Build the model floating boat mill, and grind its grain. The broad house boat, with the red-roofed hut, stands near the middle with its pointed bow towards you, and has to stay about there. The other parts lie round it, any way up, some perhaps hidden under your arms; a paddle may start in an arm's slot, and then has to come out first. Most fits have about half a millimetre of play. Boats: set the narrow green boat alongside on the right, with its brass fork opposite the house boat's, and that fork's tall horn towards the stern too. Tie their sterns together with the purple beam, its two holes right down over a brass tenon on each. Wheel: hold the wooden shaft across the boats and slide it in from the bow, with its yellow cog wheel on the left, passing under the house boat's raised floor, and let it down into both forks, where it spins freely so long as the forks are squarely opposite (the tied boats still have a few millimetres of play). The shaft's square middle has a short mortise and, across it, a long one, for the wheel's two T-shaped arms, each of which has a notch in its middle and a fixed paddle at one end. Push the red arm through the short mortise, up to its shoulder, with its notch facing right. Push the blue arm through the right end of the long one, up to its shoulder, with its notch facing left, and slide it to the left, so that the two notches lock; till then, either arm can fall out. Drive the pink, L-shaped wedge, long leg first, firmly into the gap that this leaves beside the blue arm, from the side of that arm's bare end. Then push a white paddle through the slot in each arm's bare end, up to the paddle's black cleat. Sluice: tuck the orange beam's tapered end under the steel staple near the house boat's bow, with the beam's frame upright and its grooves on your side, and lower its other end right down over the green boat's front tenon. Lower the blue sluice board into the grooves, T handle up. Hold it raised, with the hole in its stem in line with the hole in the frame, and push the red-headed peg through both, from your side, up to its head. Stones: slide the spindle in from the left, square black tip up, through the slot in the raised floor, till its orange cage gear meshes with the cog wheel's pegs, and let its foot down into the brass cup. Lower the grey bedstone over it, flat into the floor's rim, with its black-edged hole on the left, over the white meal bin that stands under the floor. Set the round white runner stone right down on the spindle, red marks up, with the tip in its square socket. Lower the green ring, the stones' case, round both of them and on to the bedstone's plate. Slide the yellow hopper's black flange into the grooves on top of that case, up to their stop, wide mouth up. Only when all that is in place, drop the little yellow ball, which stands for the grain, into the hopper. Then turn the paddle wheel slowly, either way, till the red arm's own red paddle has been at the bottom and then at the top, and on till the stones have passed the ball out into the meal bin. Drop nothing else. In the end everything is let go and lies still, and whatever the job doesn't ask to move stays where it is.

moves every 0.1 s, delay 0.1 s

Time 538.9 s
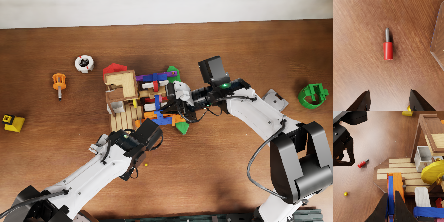C568 R498690325413548488487502599006 L470712292477596513546499589039

L489504502502498505500
L490502502501498505500
L490500503501498505500
L491500503502498504500
L491499503502498504500
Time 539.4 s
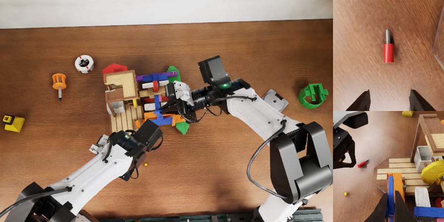C568 R498690325413548488487502599006 L469714292476596513546500589039

L491499503502498504500
L491499503502498504500
L491499503502498504500
L491499503502498504500
L491499503502498504500
L492499502501499504500
L494500501
L497500500
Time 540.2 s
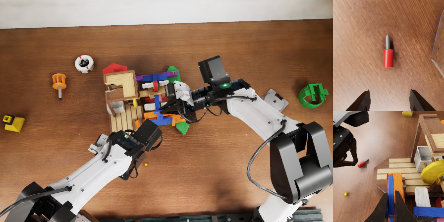C568 R498690325413548488487502599006 L468713293473595514545499589039

L498500500
L498501500
hold
hold
L498500499
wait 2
L497508501500499499500
L494514502499498498500
L494513500
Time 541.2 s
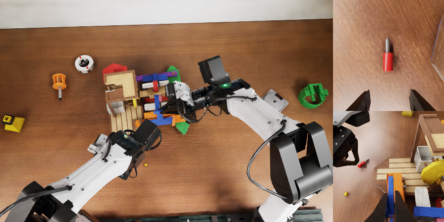C568 R498690325413548488487502599006 L467715293473595515543498590039

L496513499497500498500
L498513500498501497500
L498513499497501497500
L499511498497502498500
L500509498497502498500
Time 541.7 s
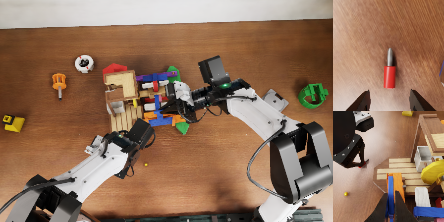C568 R498690325413548488487502599006 L464720294474596513540498592039

L501509499498502498500
L501510499498502498500
L501510498498502499500
L501508498497502499500
L501505498498502499500
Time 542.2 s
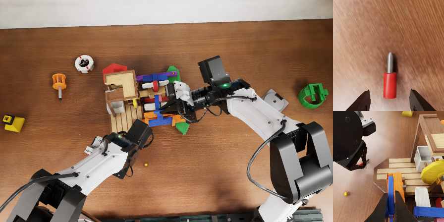C568 R498690325413548488487502599006 L463723295474596513540499592039

L502503499498502498500
L502502499499502498500
L503501499499502498500
L503501498499502498500
L503501499
